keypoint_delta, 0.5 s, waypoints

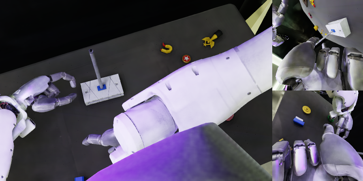R -91 624 92, -84 51 -18, -54 -83 15, 82, tips -40 -49 204, -40 -145 202, -14 -76 99, 6 -79 90, 22 -88 79. L -182 660 271, 84 53 9, -18 12 98, 22, tips -44 81 195, -40 109 194, -18 73 100, 1 74 93, 22 80 85. Camera 789, 0 93 38, 100 0 0

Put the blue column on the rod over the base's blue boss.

R494520485496486480503508521t501498500i501502500 L500499500498501505500500497t500501500i500499500r500500500
